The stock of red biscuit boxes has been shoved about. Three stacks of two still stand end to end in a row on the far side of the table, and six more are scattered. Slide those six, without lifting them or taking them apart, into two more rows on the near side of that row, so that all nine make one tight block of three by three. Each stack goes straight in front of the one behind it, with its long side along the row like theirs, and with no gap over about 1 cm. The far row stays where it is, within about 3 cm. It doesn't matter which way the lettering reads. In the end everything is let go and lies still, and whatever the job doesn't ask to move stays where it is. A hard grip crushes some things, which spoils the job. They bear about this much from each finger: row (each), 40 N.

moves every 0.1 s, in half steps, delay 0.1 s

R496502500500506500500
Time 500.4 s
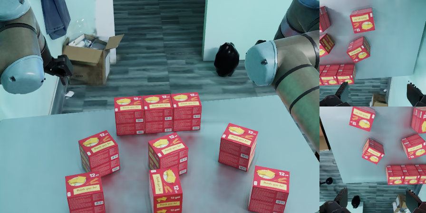C539 R572651479498586551400500495087 L427656468498589545400500495088

R494504500498512500500
R482512497496528500500
R474516497494540500500
R458528496492562502500
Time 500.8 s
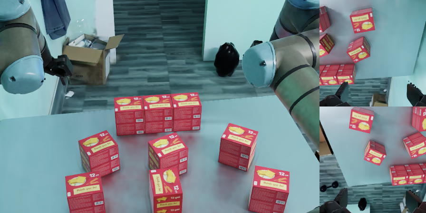C539 R569653479506587548401500511087 L427656468498589545400500495088

R452538495490578503500
R438554495488596507486
R432560492488604507486
R426568492489612511487
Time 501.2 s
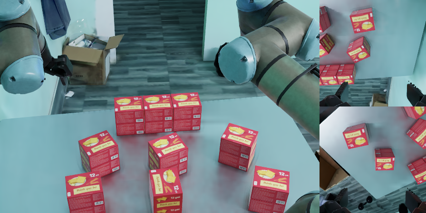C539 R560662477526591532422500563073 L427656468498589545400500495088

R426572490489612511500
R426576492493612516500
R424578490495612516500
R424580492499614516500
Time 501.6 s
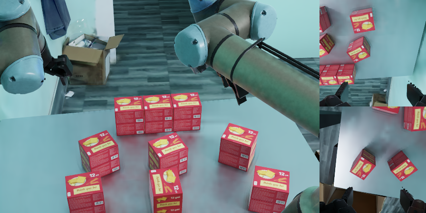C539 R546676476531595505483500599073 L427656468498589545400500495088

R424582492501614516500
R424584494505612516500
R424588492505612516500
R424588494509612513500
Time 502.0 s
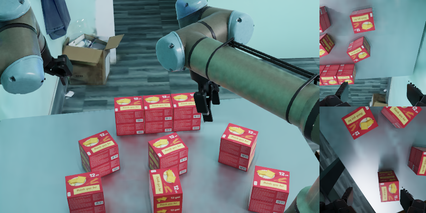C539 R532691474518598489553500585073 L427656468498589545400500495088

R424588494509614511500
R424590494514614509500
R424592494514612507500
R424594494516612503500
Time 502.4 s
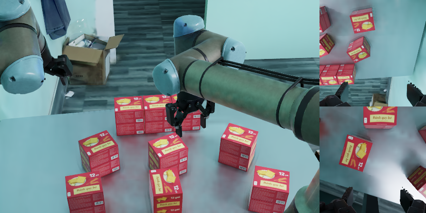C539 R518708473503599489596500527073 L427656468498589545400500495088

R424594494516612501500
R424596494516612497500
R426596496516612495500
R426596496515612491500
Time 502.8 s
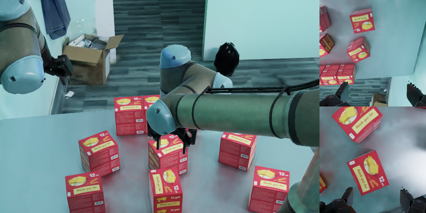C539 R504725472500600499590500456073 L427656468498589545400500495088

R428596494513612491500
R434590495509602488500
R440582495507592488500
R452564495505572490500
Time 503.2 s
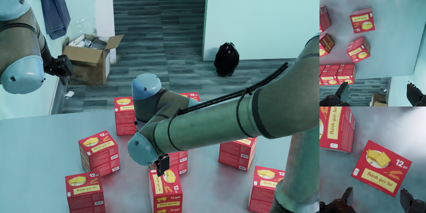C539 R492742471508600503543499410073 L427656468498589545400500495088

R460552496504560492500
R474532499502536496500
R482522499500524496500
R492508500500508500500
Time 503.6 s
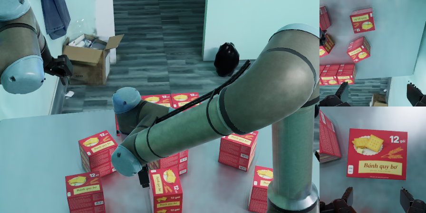C539 R486749471513599502516500401073 L427656468498589545400500495088

R496504500
hold
hold
hold
